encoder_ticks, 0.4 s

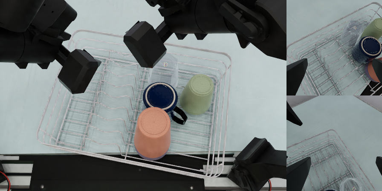R joints -7 67 79 -53 -6 -5, 225 -70 310, 47 58 -66, 78 -63 0, 86. L joints 5 68 74 -56 -3 -10, 188 56 264, 42 -49 -76, -70 -71 7, 86. Camera -110 -64 723, 41 0 -91, 0 -100 0
1970,2816,2946,1445,1981,1990,86,2108,2824,2890,1414,2009,1930,86

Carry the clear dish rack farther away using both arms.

1970,2816,2946,1445,1981,1990,86,2121,2859,2761,1371,1902,1673,86
